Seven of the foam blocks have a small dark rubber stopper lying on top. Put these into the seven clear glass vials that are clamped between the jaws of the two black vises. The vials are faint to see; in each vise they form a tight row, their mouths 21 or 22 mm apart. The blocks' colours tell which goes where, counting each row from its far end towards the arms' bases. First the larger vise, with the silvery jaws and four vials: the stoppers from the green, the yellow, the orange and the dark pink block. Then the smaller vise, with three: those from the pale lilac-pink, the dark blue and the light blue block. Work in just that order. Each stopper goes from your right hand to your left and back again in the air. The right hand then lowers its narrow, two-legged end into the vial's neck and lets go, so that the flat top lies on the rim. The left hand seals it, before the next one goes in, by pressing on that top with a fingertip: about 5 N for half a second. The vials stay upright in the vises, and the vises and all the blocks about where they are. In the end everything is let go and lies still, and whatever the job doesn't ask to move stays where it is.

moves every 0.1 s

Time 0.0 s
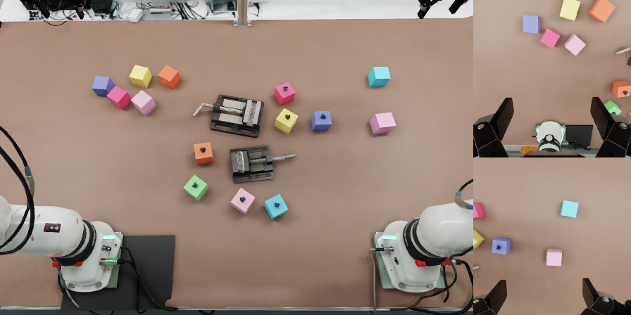C569 R632650408499600495598502518088e637592293 L384649409496600495600503498089e376592294

R488505493500498500460 L506505497500493497460
R475511487500497500460 L512510494500486493460
R476510487500497500460 L513511494500486493460
R469511483501496500460 L514512493501485492462
R467510478502497500474 L514511492501484491478
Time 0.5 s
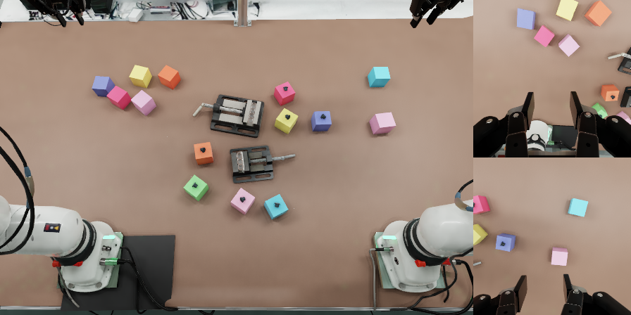C569 R625655406500600492597502523040e636592293 L388652409502600494599499510039e376592294

R465510475503497500484 L514510490501483491486
R461511471503497501500 L514510488500482490500
R460512469503497501500 L513509487500482490500
R459513468503497501500 L514509487500482490500
R471508475503499501500 L509506489501486493500
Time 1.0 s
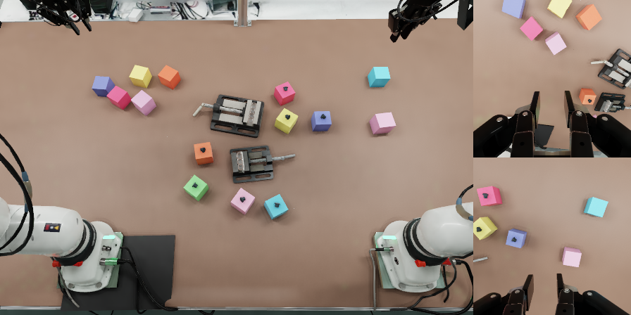C569 R611660399501600493595501530031e634591287 L393656407512599494595491530032e376591292

R471508475503498502500 L510506488500486493500
R469509475503498502500 L512506488500485492500
R463512473502498502500 L514508488499483490500
R471508477502499502500 L510506490500487492500
R469509477502499502500 L509506489499486492500
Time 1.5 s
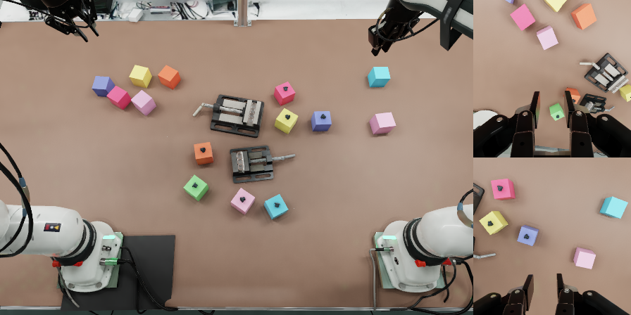C569 R600665393501600493594501535031e632590283 L397659405519598494589486543032e376591290

R468509476503498502500 L510506489499485492500
R463511474503497502500 L513507488499483491500
R471507478503499502500 L510505490499487493500
R470507476502499502500 L510505489499486492500
R469508476502499502500 L511505489498485492500
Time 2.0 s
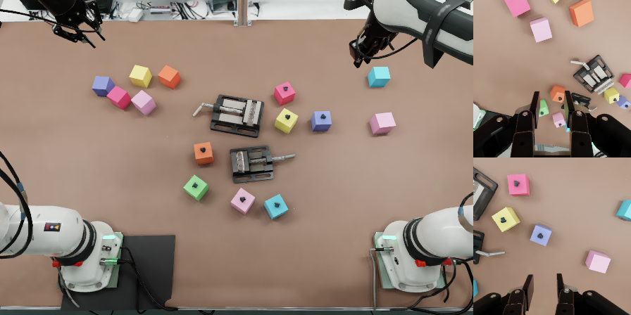C569 R587670387501600494591501541031e631590280 L401663403527596494579481558032e375590288

R464510474502498502500 L513506489498483491500
R472507478502499502500 L509504490498487493500
R470508477502498502500 L510505489498487492500
R469508477503498502500 L511505489497485492500
R464510475503498502500 L512506489497483491500
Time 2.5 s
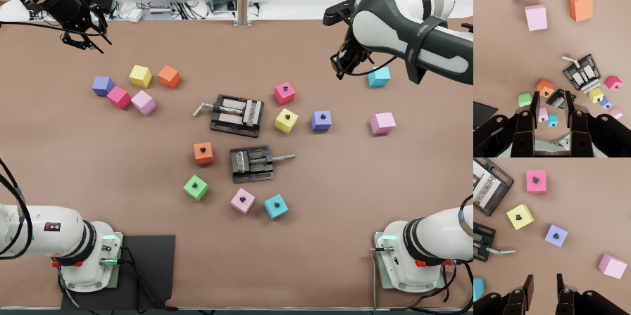C569 R575675380501600495589501546031e629590279 L405666401535593494568479571032e375590286

R472507479502499502500 L509504490498487493500
R471508478502499502500 L509504490497487492500
R469508478502498502500 L510504490496485492500
R464511476502498502500 L512505489496483491500
R471508480 L509504491497487493500
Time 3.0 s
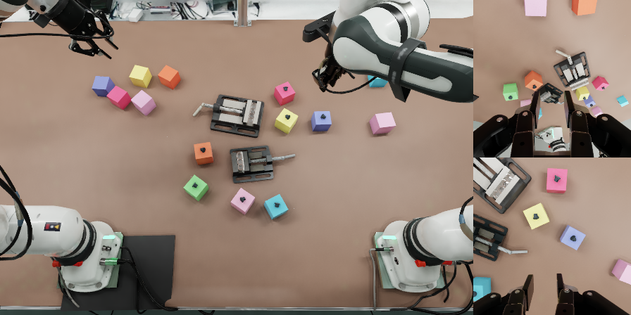C569 R564680373502600496586501551031e628590278 L409670399543590494554479581032e375590285

R469510480501499502500 L510504490497487492500
R467511481501498502500 L510504490496486492500
R462514480501497502500 L512505490495484491500
R468512485 L508503491496487493500
R466514484500498502500 L509503490495487493500
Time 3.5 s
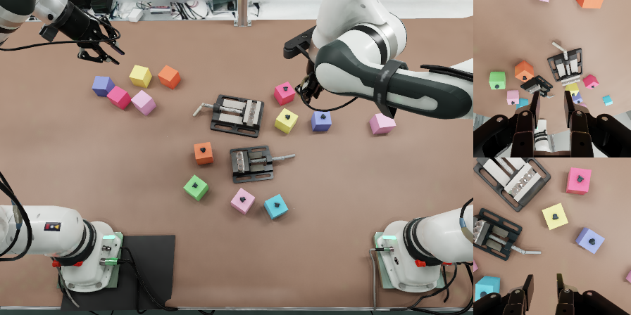C569 R552684366502600497583500556031e626590278 L413673397550586494541482589032e375590283

R465515485500498502500 L510503490495486492500
R460517483500498502500 L512504490494484491500
R468513487 L508502491496487493500
R467514486500498501500 L508503490495487493500
R465513487501497500500 L509503490494486492500
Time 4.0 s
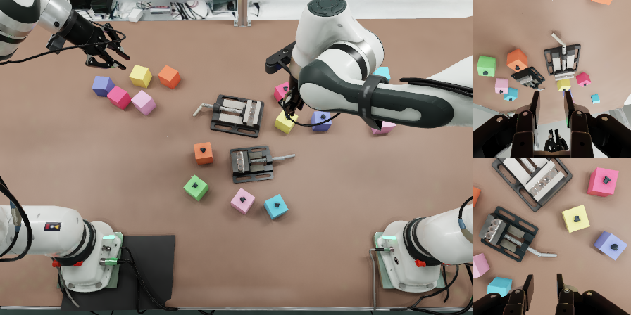C569 R541690359500600496580502560031e624591281 L417677395557582494528487595032e375590283

R459515485501497500500 L511504490493484491500
R467511490 L508502492495487493500
R464511491502497500500 L508503491494487493500
R462511492502497500500 L510502491493487493500
R457512489502496500500 L512503491492485492500
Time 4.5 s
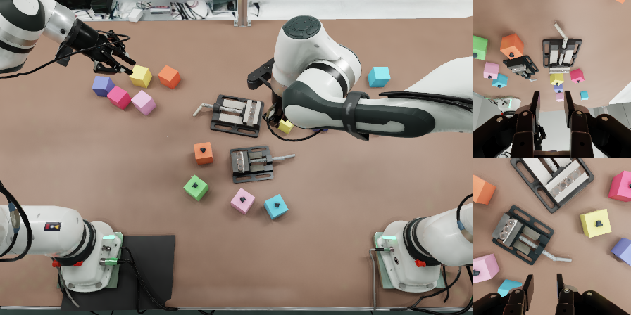C569 R530695353501600497576501564031e621592285 L421680393564577495514495599032e375590283

R464509492 L508502492494488493500
R462510491501497500500 L509503492494488493500
R461511491501497500500 L510503492493487493500
R456513489501497501500 L512504492491486492500
R463510492 L509502493493489493500
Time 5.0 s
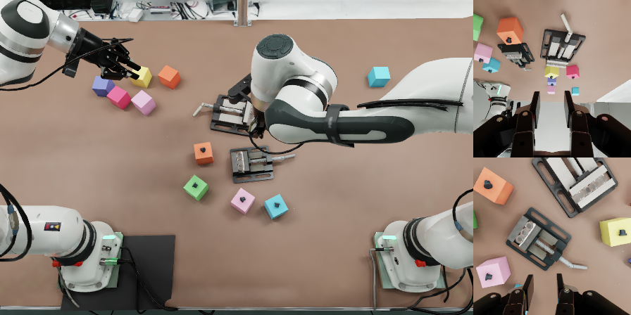C569 R518700346501600497573501569031e616595291 L424683391570571495502505600032e375590283

R461511491501497501500 L510503493493489493500
R460512490501497500500 L511504494492488493500
R455513487501496500500 L513506493490486492500
R462510490 L510505495492489494500
R460511490501498501500 L511506495492489493500
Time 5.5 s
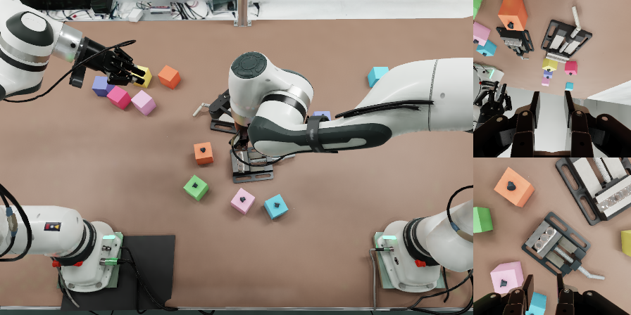C569 R506705340501600498568501573031e610599297 L427685388576565496491516598032e375590283

R459512490501497501500 L513506496491489493500
R454513488501497501500 L515508495489488492500
R462510490 L512507497491490494500
R460511489501498501500 L513508497491490493500
R458512489501497501500 L514508497490490493500
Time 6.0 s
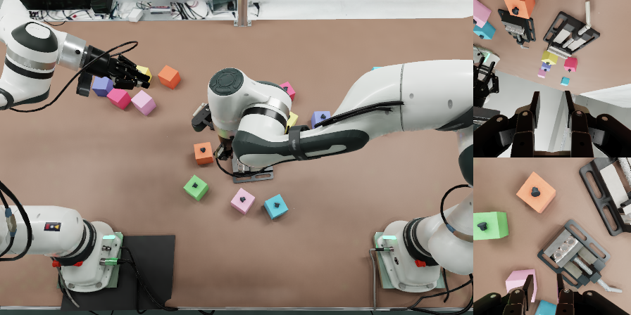C569 R495710335501600498564501577031e602604302 L431688386581559497483528594032e375590284

R454513487501496500500 L516509496488489492500
R462510490 L513507497491491494500
R462512490501498500500 L514507497490491493500
R462513490501498499500 L514507497489490493500
R458514489501497499500 L516508495487489492500
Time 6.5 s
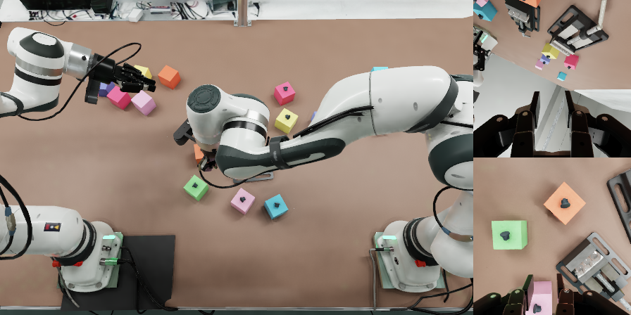C569 R483715329500600498560502580031e595610305 L434691385585553498477540589031e375590286

R466510492 L513507496490492494500
R464511491501498499500 L513507495489492493500
R463513491501498499500 L514506496488492492500
R461513490502498499500 L515506495487492491500
R466511492 L514505495489493492500
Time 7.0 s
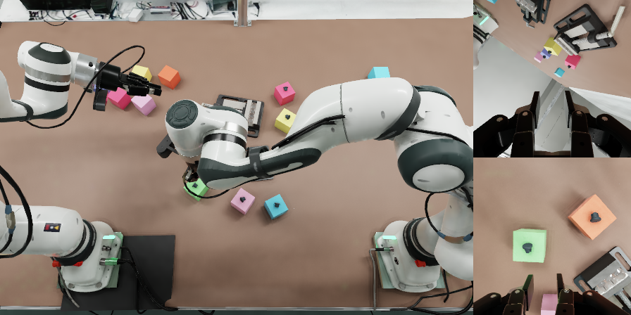C569 R470720322500600498555502584031e585619306 L439695383589546499473555579031e376591289

R473515495502499499500 L513504495490494493500
R480516499 L512502496491495493500
R485516503 L511500496491495494500
R488514504502501499500 L510499496492496494500
R489511504 L509499496493496495500
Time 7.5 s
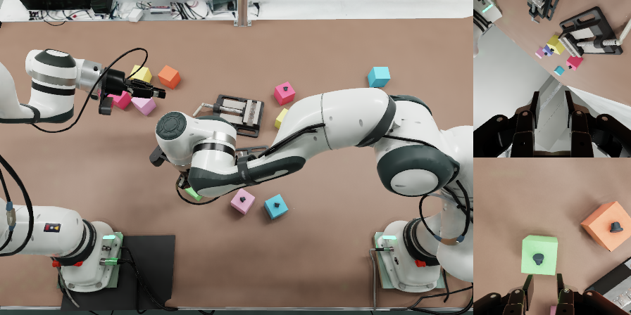C569 R465727320501600498553501585031e579626306 L441698382591542499472563573031e376591292

R489509503502500500500 L508498497494496495500
R489507503 L508498497495496495500
R489506503 L508497497495497495500
R489506503 L508498496495497495500
R489506503 L507497497495497495500
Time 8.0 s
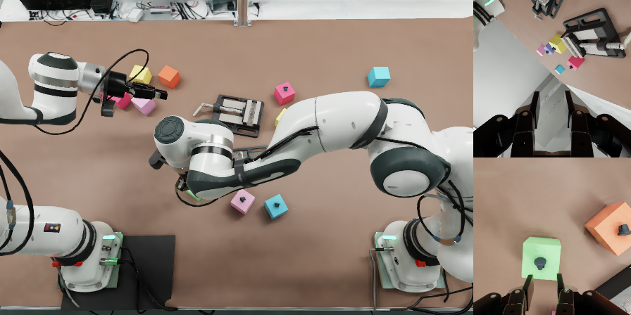C569 R464731319502600498552501585031e577629306 L442699382592539499472567569031e376592293

R490504504 L506497498496497496500
R491502504 L505496498497498497500
R491499505 L505495498498498497500
R491498505 L505495498498498497500
R491498505 L505495498498498497500
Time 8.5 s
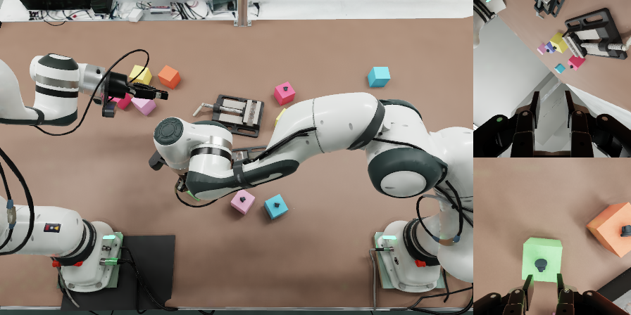C569 R464732319502600498552501585031e577630306 L443699382593538499473569567031e376592294

R492498505 L504496498
R493499503 L502497498
R495500502 L501498499
R497501501 L500498499
hold
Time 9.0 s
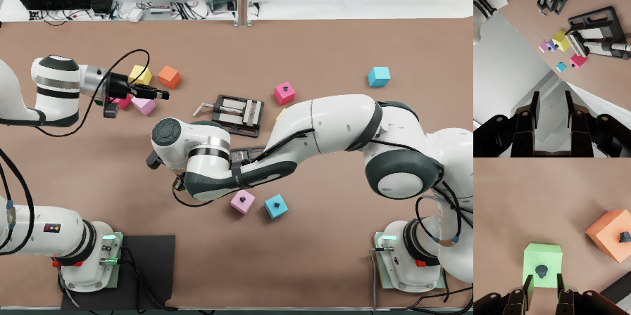C569 R462731320501600500553500585031e576631306 L444698381593536500473570566031e376592294

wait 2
R501499500
R502499500
R502499500
R502499500
R502499500
R502499500
R502499500
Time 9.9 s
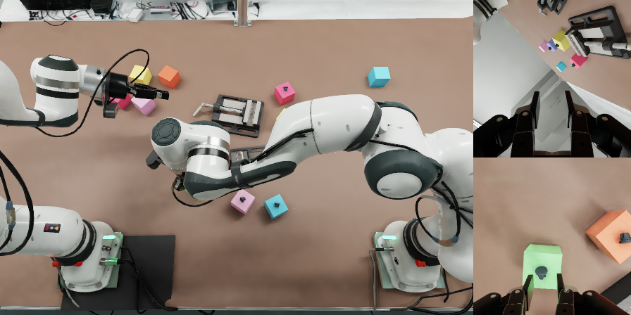C569 R461732321501600500553500585031e576631306 L444698381593536500473570566031e376592293

R502499500
R502499500
R502499500
R499503499
R497506498
R494510497500499500500
R491514496
R491514496
R491514498
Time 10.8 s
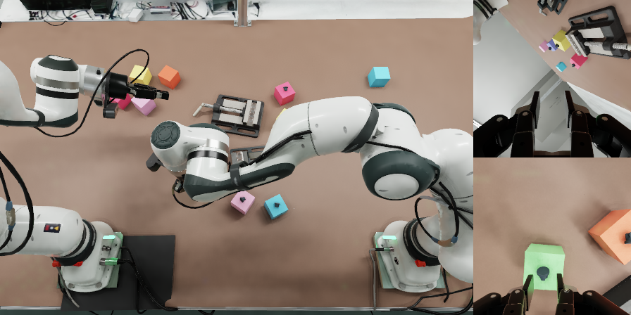C569 R461734319501600500552500585031e575632306 L444698381593536500473570566031e376592293

R491515500
R492515501
R492515501
R492514500
R491513500
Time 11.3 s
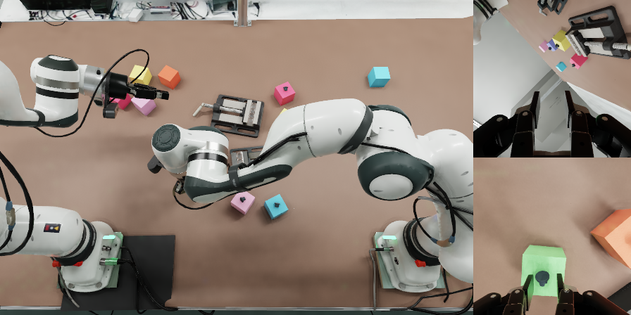C569 R461738320502600500552499585031e574634306 L444698381593536500473570566031e376592293

R491513500
R492512500
R492511500
R492509500
R492508500
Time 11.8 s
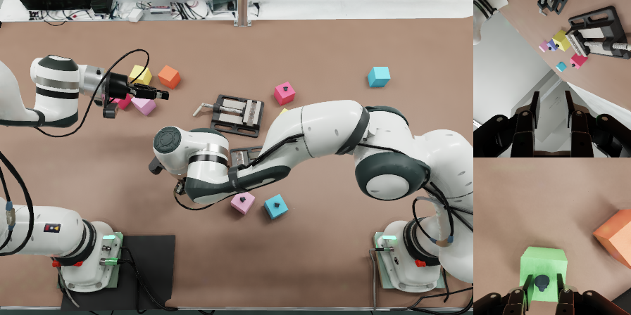C569 R461741320502600499552499585031e573636306 L444698381593536500473570566031e376592293

R492506500
R492505500
R492505500
R492504500
R493504500
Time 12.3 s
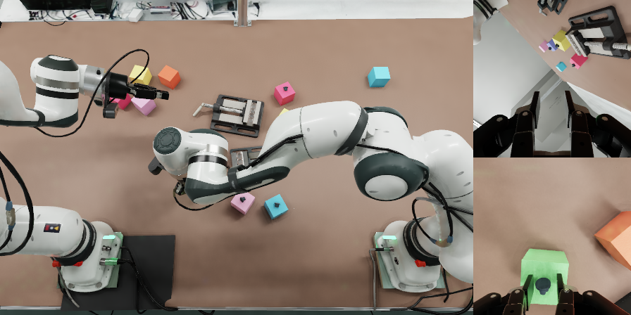C569 R460741320501600500552500585031e573636306 L444698381593536500473570566031e376592293

R495503500
R497502500
hold
hold
hold
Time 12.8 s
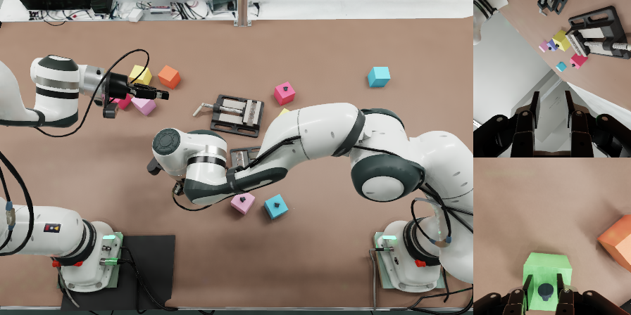C569 R459742320500600500552500585031e572638306 L444698381593536500473570566031e376592293

hold
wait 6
R501499500500499500485
R501499500500499500485
R501499500500499500485
hold
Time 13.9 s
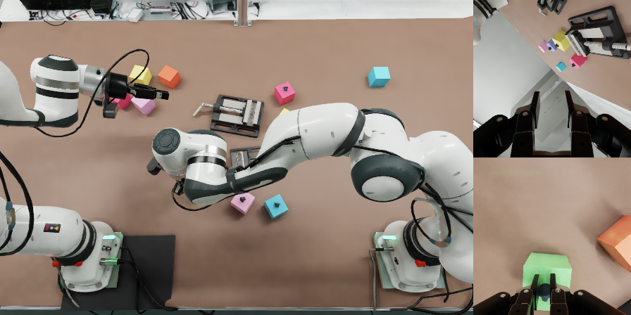C569 R459742320500600500552500585016e572638306 L444698381593536500473570566031e376592293

hold
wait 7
R501484500500502501500
R501469500500504502500
R502469500500504501500
R508466509499509503500
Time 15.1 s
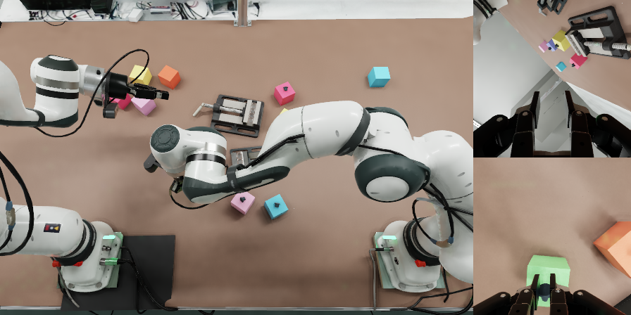C569 R457736321497600502552500585015e574635306 L444698381593536500473570566031e376592293

R516468517497514505500
R521472521496517506500
R525477528495518507500
R528482531495519508500
R528486531495519508500
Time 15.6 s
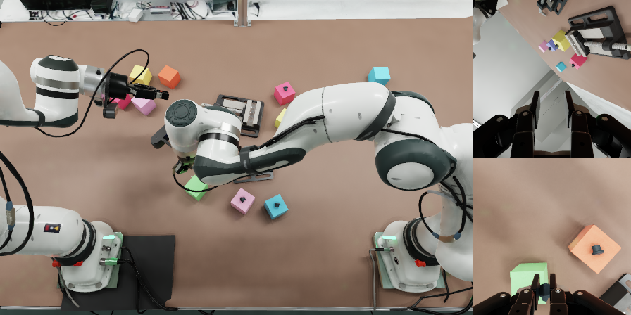C569 R461727331490599502563505577015e580627309 L444698381593536500473570566031e376592293

R528487531494520508500
R527487531493520508500
R525486530493520508500
R525486532493520509500 L509504499498499498500
R524485533493520509500 L519508498494498497500
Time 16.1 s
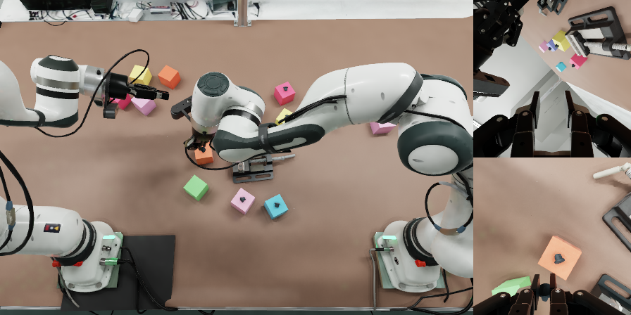C569 R469723348478598500577517561015e591619313 L444698381593536500473571565031e376592294

R523485532493519509500 L526511497492497495500
R523485532492519509500 L536515495489496494500
R523484533492519509500 L541517494488495493500
R522485532492519509500 L542518494487495493500
R522485533491519509500 L544518494486495492500
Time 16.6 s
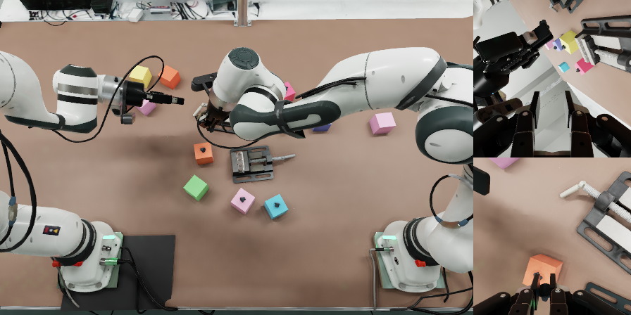C569 R476718364467594500585530543015e599615317 L457703378596529499476581554031e379594300

R521485533491519509500 L544517496485495492500
R519485531491518509500 L542515498486495492500
R514488521493513507500 L532510500489496494500
R512489517493511506500 L528507502492497495500
R510490513493510505500 L525503503494498496500
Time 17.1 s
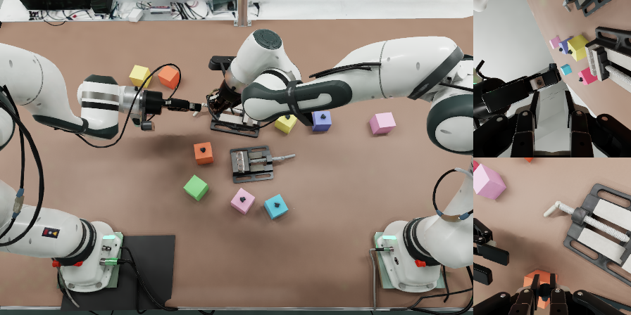C569 R482715376459591499588539527015e605614320 L469709376598522500480589541031e383598309

R509490512494509505500 L524501503495498497500
R508490511494508505500 L522500502496498497500
R507491509495507505500 L519500502497498498500
R506492507495506504500 L516500502497498498500
R505493506496505504500 L514500502497498498500
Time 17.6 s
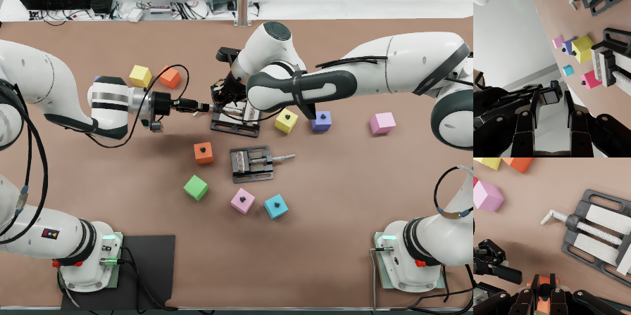C569 R485713381456590499588544518015e607614321 L476710376598519499482591537031e385599312

R505493505496505504500 L514500502498498498500
R504493506496505504500 L514500502498498498500
R504493505496504504500 L513500502
R503494503497503503500 L510500502
R502495500497503503500 L507499502
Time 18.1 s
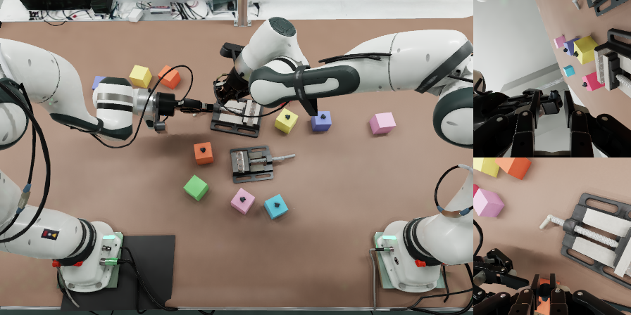C569 R486712383454589499588546515015e608614322 L479711376598518499484592535031e386600313

R501496498498502503500 L505499502
R500496498498502502500 L504498502
R501496498498502502500 L504498502
R501496498498502502500 L504498502
R502496498 L504498501
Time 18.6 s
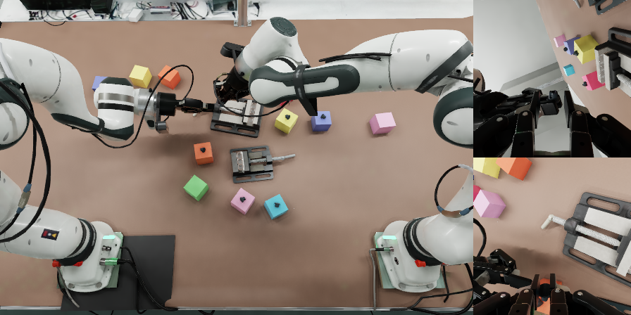C569 R485712383453588498587547513015e608614322 L480710377598517500484592535031e386601313

R502497499 L503499500
R503498499
R502499499
hold
hold
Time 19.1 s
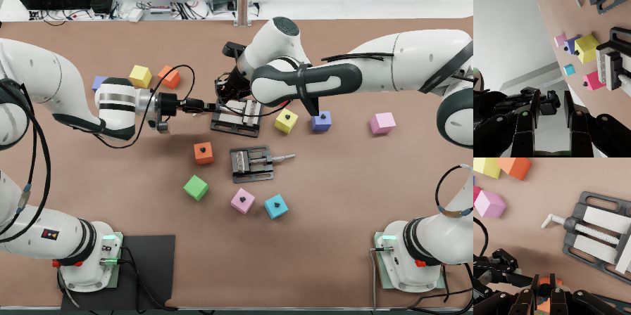C569 R486711383452588498587548512015e609613321 L480710377598517501484592534031e386601313

hold
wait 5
L506501501498499500500
L511501501496498500500
L512502500496498500500
L515503500497499500500
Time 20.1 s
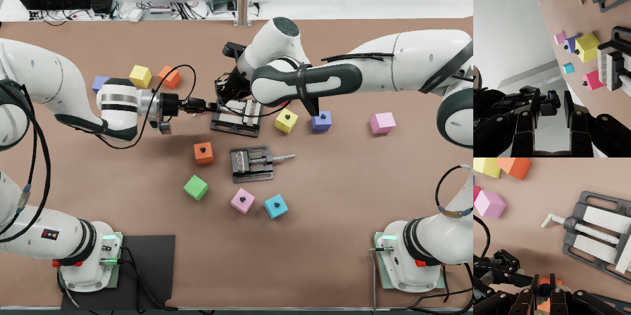C569 R486711383452588498587548512015e609613321 L482710377599517502483593532031e386601313

L515504500
L515504500
L513504500
L512504500
L511504501
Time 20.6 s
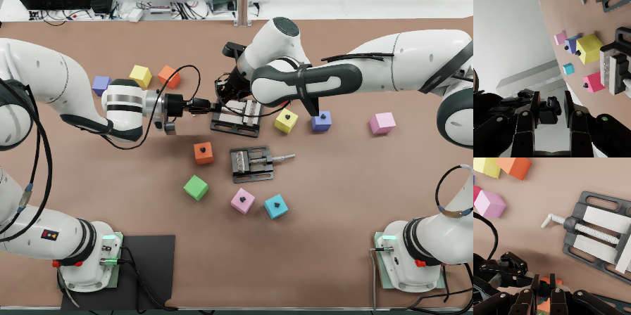C569 R486711383452588498587548512015e609613321 L486711377599517503483594531031e388601314

L511503501
L510503500
L509503500
L508503500
L506502500
